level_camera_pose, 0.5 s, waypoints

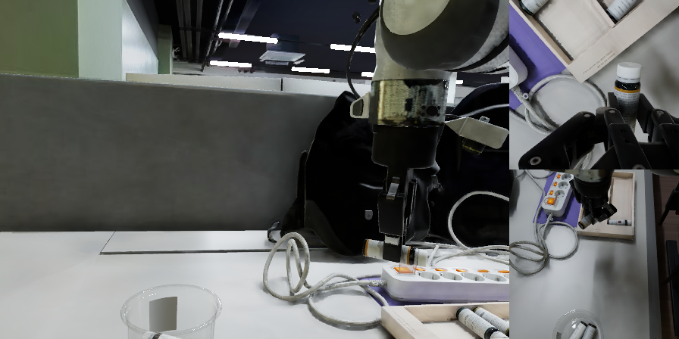R 195 148 447, 3 100 5, -52 6 -85, 23. Camera 292, 1 11 99, 100 -5 0
R549537362503600505448506415023

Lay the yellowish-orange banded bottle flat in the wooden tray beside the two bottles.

R570549368499600501446500416000
